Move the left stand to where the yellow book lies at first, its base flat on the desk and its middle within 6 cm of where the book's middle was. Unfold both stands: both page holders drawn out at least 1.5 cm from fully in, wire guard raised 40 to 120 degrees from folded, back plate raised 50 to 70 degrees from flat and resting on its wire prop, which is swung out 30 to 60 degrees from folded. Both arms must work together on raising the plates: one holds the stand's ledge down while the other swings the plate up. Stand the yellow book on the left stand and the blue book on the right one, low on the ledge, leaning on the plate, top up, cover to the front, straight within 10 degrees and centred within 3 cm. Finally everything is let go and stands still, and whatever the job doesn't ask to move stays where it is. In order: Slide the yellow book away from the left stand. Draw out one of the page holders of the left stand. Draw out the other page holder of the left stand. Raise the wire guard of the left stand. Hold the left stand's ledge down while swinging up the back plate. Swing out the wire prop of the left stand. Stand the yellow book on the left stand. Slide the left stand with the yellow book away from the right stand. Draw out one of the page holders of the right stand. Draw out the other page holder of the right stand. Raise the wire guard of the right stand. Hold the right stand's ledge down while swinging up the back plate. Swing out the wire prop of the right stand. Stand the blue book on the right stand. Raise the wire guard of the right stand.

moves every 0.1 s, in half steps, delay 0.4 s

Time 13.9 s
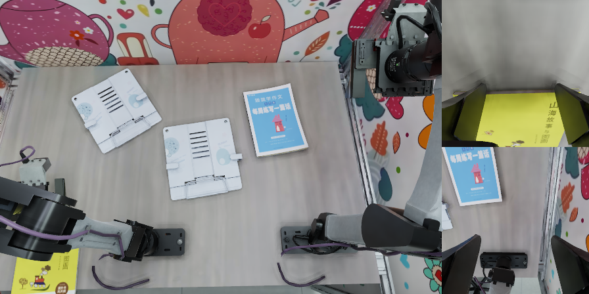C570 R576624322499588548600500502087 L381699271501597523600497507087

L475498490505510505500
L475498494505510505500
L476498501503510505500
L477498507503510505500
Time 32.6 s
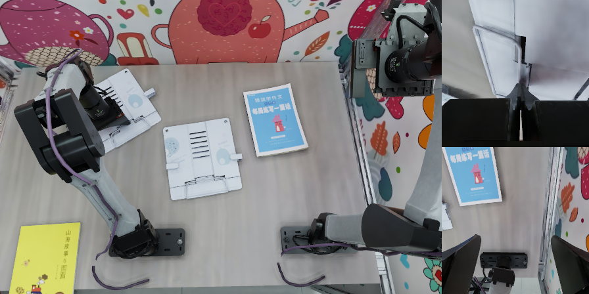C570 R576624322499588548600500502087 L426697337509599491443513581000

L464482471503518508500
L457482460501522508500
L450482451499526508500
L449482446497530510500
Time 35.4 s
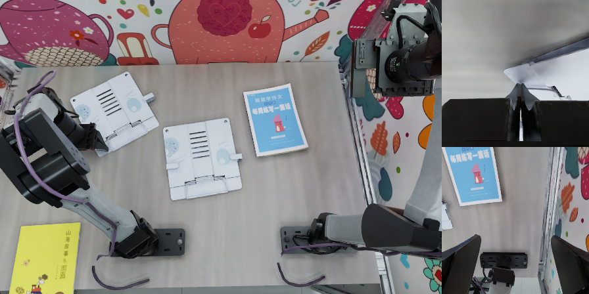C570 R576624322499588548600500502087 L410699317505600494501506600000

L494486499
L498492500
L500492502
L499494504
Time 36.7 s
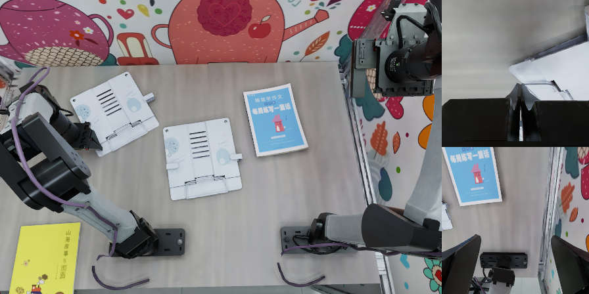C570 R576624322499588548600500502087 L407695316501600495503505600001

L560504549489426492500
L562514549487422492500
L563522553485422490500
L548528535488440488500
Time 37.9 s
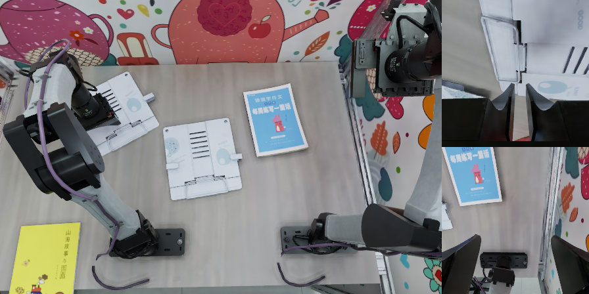C570 R576624322499588548600500502087 L421687334501600493449507586014

L504500499
hold
hold
hold
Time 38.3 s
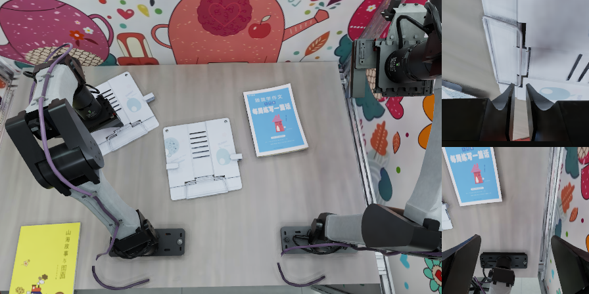C570 R576624322499588548600500502087 L423690334505599490447511584014

hold
L502514502
L504526503
L503536505
L503540505
L501536506
L501532508
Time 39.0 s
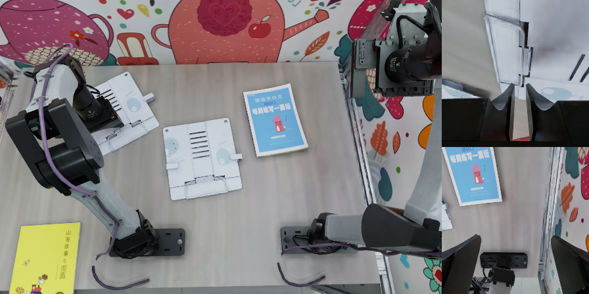C570 R576624322499588548600500502087 L423690333506599489447512584014

L499530508506502503500
L499528508
L499530506
L499530508
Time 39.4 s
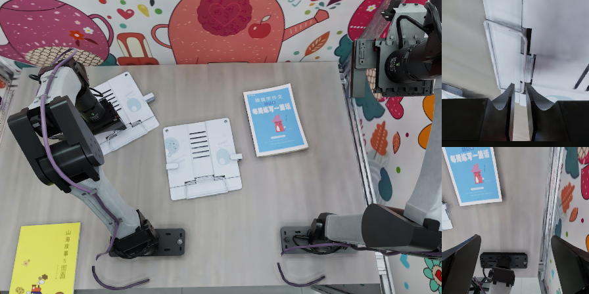C570 R576624322499588548600500502087 L423694333507599488448514584014

L499526506
L499522506
L501516504
L501516504
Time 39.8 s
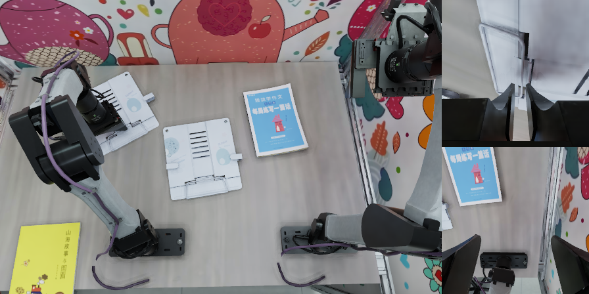C570 R576624322499588548600500502087 L423696333506599489448513584014

L502514502
L499514504
L499510504
L499508504
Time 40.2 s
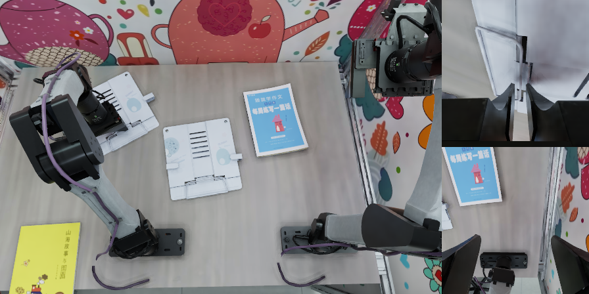C570 R576624322499588548600500502087 L423697333506599489448513584014

L499508504
L499508504
L499508504
L500508502
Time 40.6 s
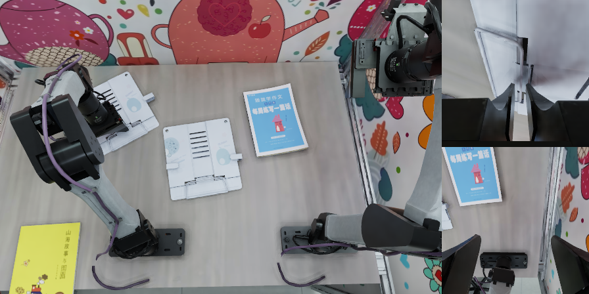C570 R576624322499588548600500502087 L424698333506599489448512585013

L500508502
L500508502
L499508504
L500508502
L499508504
L500508502502500500486
L500508502502500500486
L502506498
L500506498
L500506498
L500506498
L500506498
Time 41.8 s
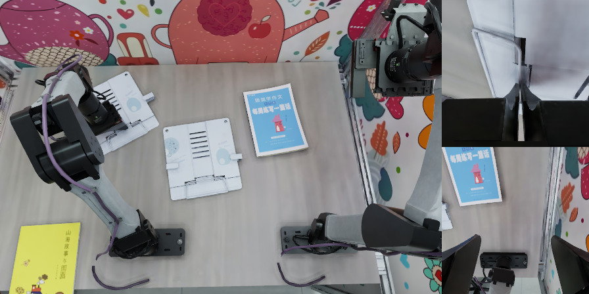C570 R576624322499588548600500502087 L423698334506599490448511585003

L500506498
L500506498
L500506498
L500506498
L500506498
L500506498
L500506498
L500506498
L500506498
L500506498
L500506498
L500506498
L500502500504500503498
L500500500509500505498
L500494500518500513498
L500488498526500518498
L500482498531500521498
L502476498535500523498
L500472498537500525498
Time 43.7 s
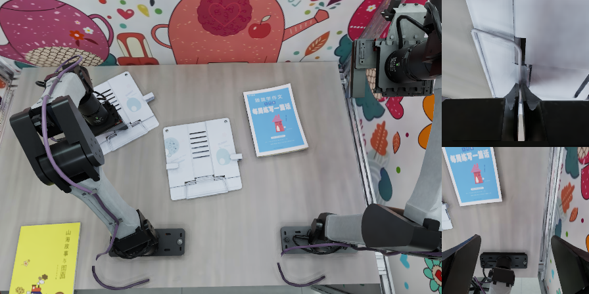C570 R576624322499588548600500502087 L423698334504600493448508585003

L496468499539500528498
L494466501540498530498
L490466503540498530498
L489466505540498530498
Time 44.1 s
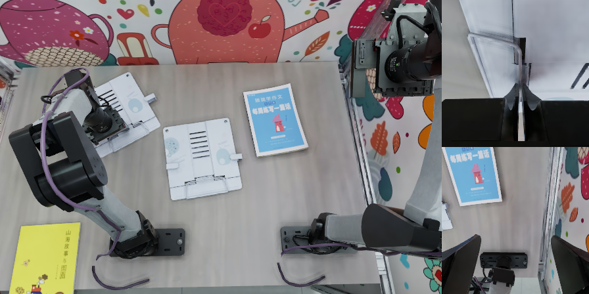C570 R576624322499588548600500502087 L425697333495599513449487585003

L487466504538496530498
L487470506527496522498
L484474510516496516498
L484478510509496511498
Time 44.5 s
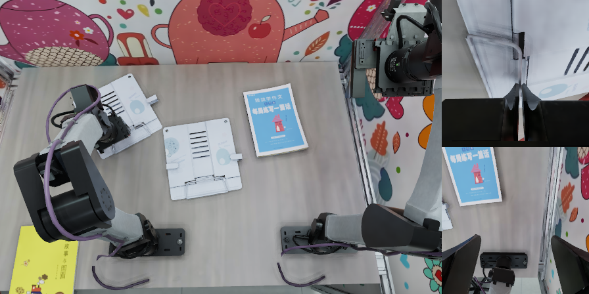C570 R576624322499588548600500502087 L427695331484593532452465580003

L485480508507496509498
L485480508507496509498
L485480508505496509498
L485480508505496509498
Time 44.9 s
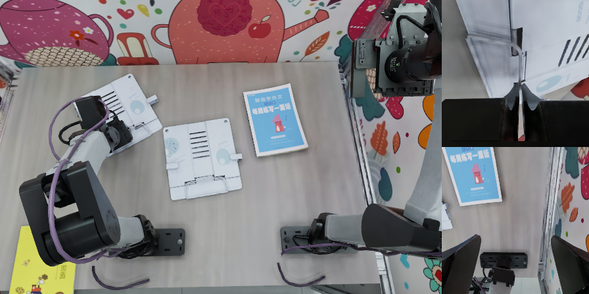C570 R576624322499588548600500502087 L427694331479589540454455577003

L485480508505496509498
L485480508505496507498
L487482508505498507498
L489484507505498505498
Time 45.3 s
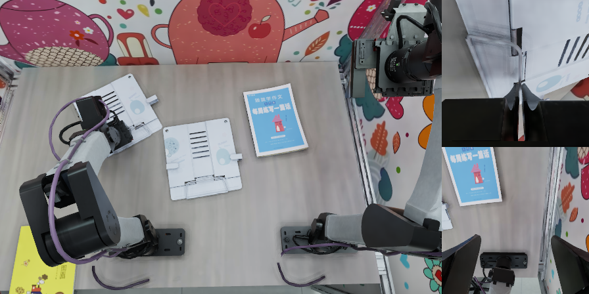C570 R576624322499588548600500502087 L427694331478589540454455577003

L491488507
L493492507
L495494505
L497494508
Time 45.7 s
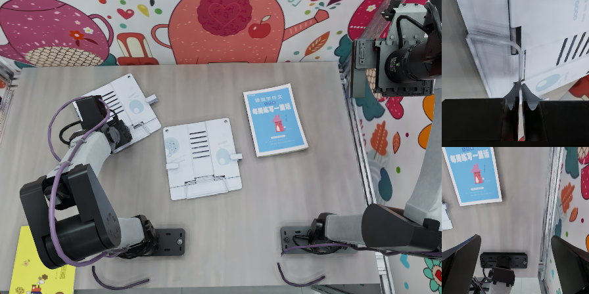C570 R576624322499588548600500502087 L426693331476588540455453576003

L497494508
L497494508
L499496506
L499494506
L499494506
L499494506
L497494506
L499496506
L499496506502500500514
L499496506502500500509
L499496506502500500506
L504502499
L508512489495502495500
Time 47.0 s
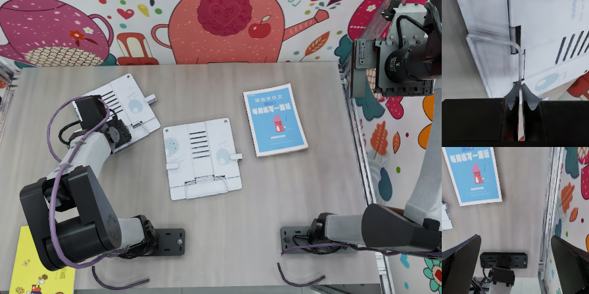C570 R576624322499588548600500502087 L426693331475588541455452575004

L508514485493502495500
L508514487493502495500
L508514487493502495500
L508514487493502495500
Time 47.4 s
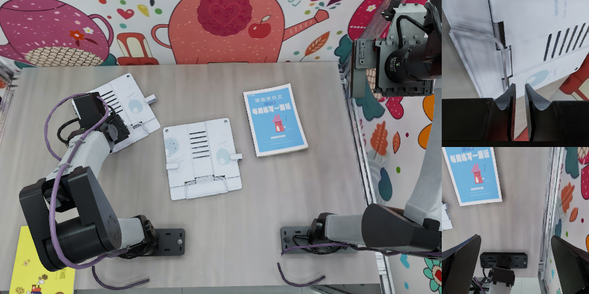C570 R576624322499588548600500502087 L424690333473586544456448573011

L508514487495502495500
L508512489495502495500
L507510491
L507510493
L505508495
L505506497
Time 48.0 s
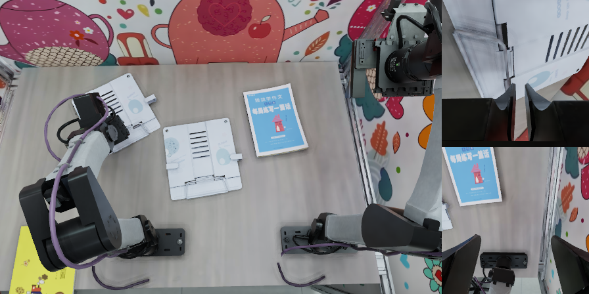C570 R576624322499588548600500502087 L424691333473586543455450574011

L503506496
L502506498
L502506498
L500506498
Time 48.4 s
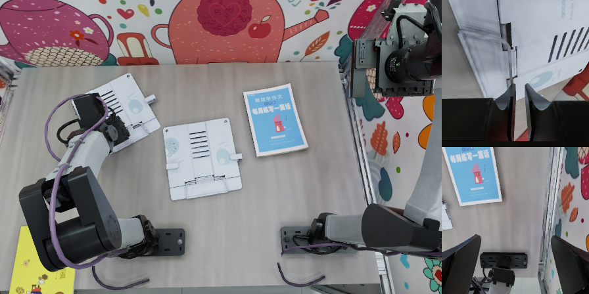C570 R576624322499588548600500502087 L425691332474587542455451575011

L500506498
L500506498
L500504498
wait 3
L500504500
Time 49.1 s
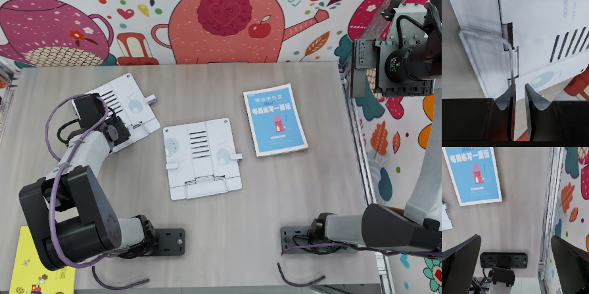C570 R576624322499588548600500502087 L425692332475587542455451575011

L498508500
L498510502
L495508505
L495504509
L492500513506500503500
L494496515508500503500
L492494515508500503500
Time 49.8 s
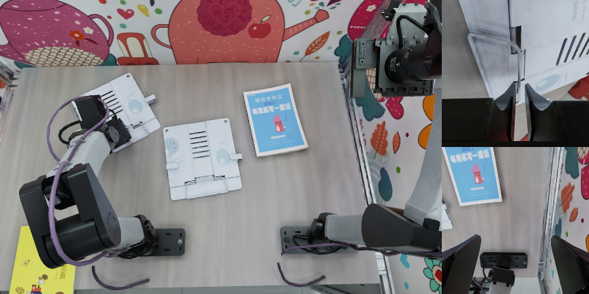C570 R576624322499588548600500502087 L426694331476589539455454576011

L494492513508498503500
L494492513508498503500
L494492513506500503500
L494492513508500503500
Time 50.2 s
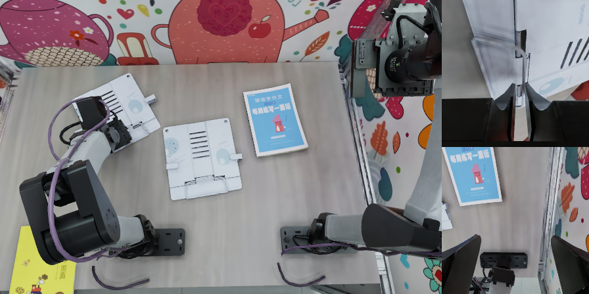C570 R576624322499588548600500502087 L425695330476589539455454577011

L494492513506500501500
L497494510
L497496506
L497496504
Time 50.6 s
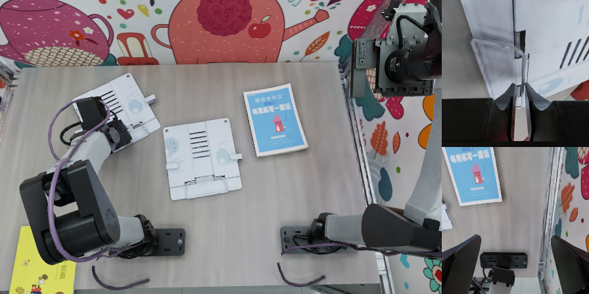C570 R576624322499588548600500502087 L425695331475588540455453576011

L500496502
L500498502
hold
hold
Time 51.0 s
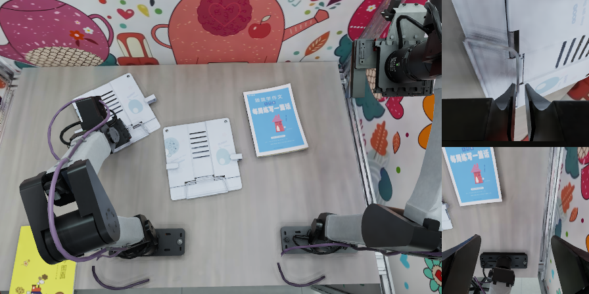C570 R576624322499588548600500502087 L425695332475588541455452575011

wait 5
L500498502500500502489
L500498502500500502489
L497496504
L499496504
L499496504
L499496504
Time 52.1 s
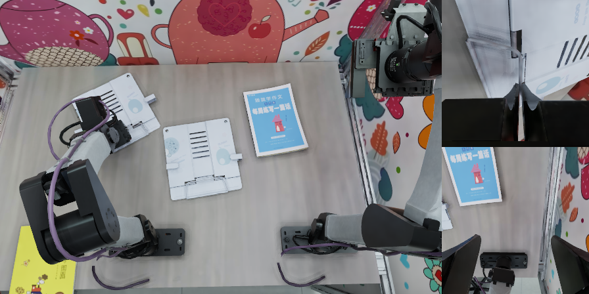C570 R576624322499588548600500502087 L425695332475588541455452576003

L499496504
L499496504
L499496504
L497496504
L497496504
L497496504
L498496502
L498496502
L498496502
L498496502
L498496502
L496498499
L492498499
L486498498
L482498495
L475498492502504500498
L471500490502508500498
L469500488502516500498
L469500488502522500498
L471500488502530498498
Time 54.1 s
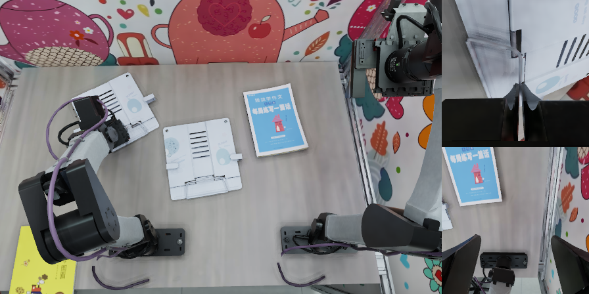C570 R576624322499588548600500502087 L423694332475588541456452576003

L473502488502534498498
L478502485502538498498
L485504480502540498498
L489504476500542498498
